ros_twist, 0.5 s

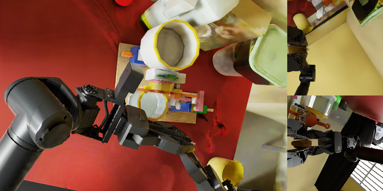R 354 -31 229, 43 86 26, -53 0 85, 19. L 376 -32 241, 0 -100 3, -54 3 84, 15. Camera 366 336 868, 12 -35 -93, 28 -89 37

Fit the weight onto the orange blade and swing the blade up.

right_twist: {linear: {x: 0.000, y: 0.000, z: -0.001}, angular: {x: 0.00, y: 0.00, z: 0.00}}
right_gripper: {position: 0.000}
left_twist: {linear: {x: -0.002, y: 0.073, z: 0.041}, angular: {x: -0.01, y: 0.00, z: -0.01}}
left_gripper: {position: 0.015}
